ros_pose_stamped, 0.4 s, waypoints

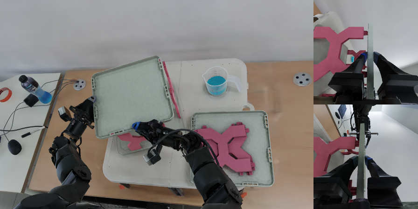R 325 108 198, 25 97 -1, 0 1 100, 15. L 428 278 199, 94 -35 0, 0 0 100, 14. Camera -3 -203 993, 44 27 -86, 14 -96 -23
right_pose: {position: {x: 0.3247, y: 0.1082, z: 0.1984}, orientation: {x: 0.087, y: 0.704, z: 0.699, w: 0.088}}
right_gripper: {position: 0.0148}
left_pose: {position: {x: 0.4277, y: 0.2783, z: 0.1988}, orientation: {x: 0.581, y: 0.403, z: 0.406, w: 0.579}}
left_gripper: {position: 0.0137}

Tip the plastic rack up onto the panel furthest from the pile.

right_pose: {position: {x: 0.3241, y: 0.1090, z: 0.2006}, orientation: {x: 0.089, y: 0.707, z: 0.696, w: 0.091}}
right_gripper: {position: 0.0264}
left_pose: {position: {x: 0.4273, y: 0.2773, z: 0.1984}, orientation: {x: 0.583, y: 0.402, z: 0.404, w: 0.580}}
left_gripper: {position: 0.0000}
